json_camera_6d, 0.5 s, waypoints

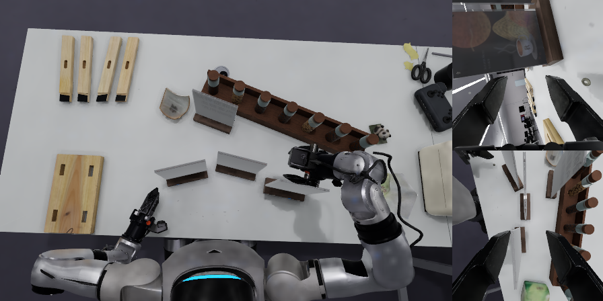R 148 32 610, -51 1 86, 26 -95 16, 50. L -200 123 753, 37 -84 40, -19 35 92, 55. Camera 849, 5 -20 -98
{"right": {"position": [0.148, 0.032, 0.610], "rotation": [-0.818, -0.309, -0.485, 0.263, -0.951, 0.162], "gripper": 0.050}, "left": {"position": [-0.200, 0.123, 0.753], "rotation": [0.910, 0.414, 0.028, -0.189, 0.354, 0.916], "gripper": 0.055}}

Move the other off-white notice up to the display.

{"right": {"position": [0.163, 0.079, 0.658], "rotation": [-0.918, -0.260, -0.301, 0.197, -0.955, 0.223], "gripper": 0.051}, "left": {"position": [-0.200, 0.123, 0.753], "rotation": [0.910, 0.414, 0.026, -0.188, 0.356, 0.915], "gripper": 0.056}}
